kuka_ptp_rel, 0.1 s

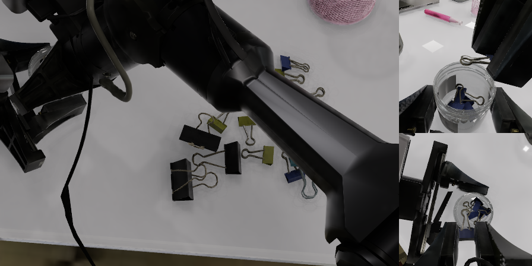R joints 44 122 -104 15 48 -3, 338 110 89, 13 43 -89, 71 -67 -21, 15. L joints -1 121 -40 66 -57 -22, 353 126 28, 50 -76 -41, -83 -56 2, 50. Camera 10 1 853, 34 -3 -94, 5 -100 5

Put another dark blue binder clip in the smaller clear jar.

R: PTP_REL {A1 0.05, A2 0.05, A3 -0.08, A4 -0.09, A5 0.19, A6 0.17}
R: GRIP(11.5)
L: GRIP(43.7)
